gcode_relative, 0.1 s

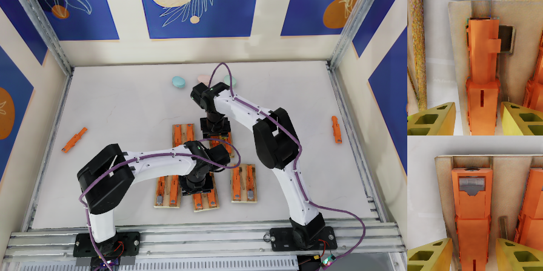R 362 -46 31, -1 -1 -100, 5 -100 1, 35. L 157 27 31, -1 4 -100, 12 -99 -4, 35. Camera -178 -4 954, 51 0 -86, -3 -100 -2

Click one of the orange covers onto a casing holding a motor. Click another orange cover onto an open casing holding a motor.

T1 G91 G1 X0.5 Y0.6 Z5.5 A0.6 B-0.6 C0.0 S36.2
T2 G91 G1 X0.9 Y-0.7 Z5.6 A-0.8 B-0.7 C0.1 S35.7
